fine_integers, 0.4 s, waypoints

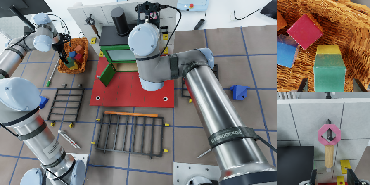R 669 -140 394, 77 -1 -64, 0 -100 1, 46. L 722 485 126, -9 19 -98, -90 -45 0, 68. Camera 160 -198 895, 37 18 -91, 7 -98 -16
66864,-13952,39393,28321,9,13361,4569,72214,48473,12645,-25665,15892,2733,6822

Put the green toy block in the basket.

66858,-13951,39395,28319,10,13367,4575,71978,48862,9837,-25871,16018,2227,6760
